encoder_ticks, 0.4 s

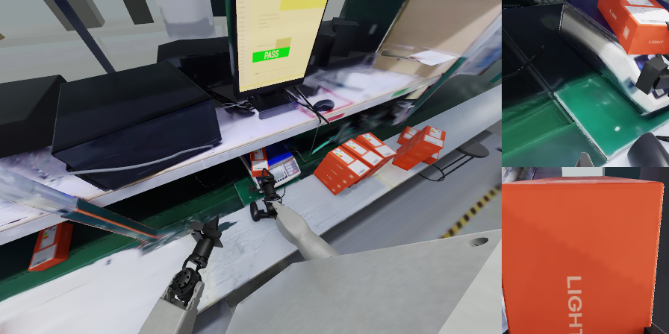R joints 18 -6 7 102 83 -27 -9, 529 -256 141, 95 -32 0, 0 0 100, 51. L joints -19 45 -28 -129 37 12 -5, 391 60 219, 72 -65 -27, -62 -76 17, 0. Torso joints -217. Base. Head -29 54. Camera 181 23 791, 52 -29 -81, -49 -87 0
2257,1982,2133,3205,2990,1739,1948,51,1833,2557,1726,585,2466,2184,1993,0,-217,0,0,2048,1720,2664

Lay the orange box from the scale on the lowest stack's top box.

2257,1979,2134,3223,2996,1735,1969,40,1833,2557,1726,585,2466,2184,1993,0,-217,0,0,2048,1720,2663
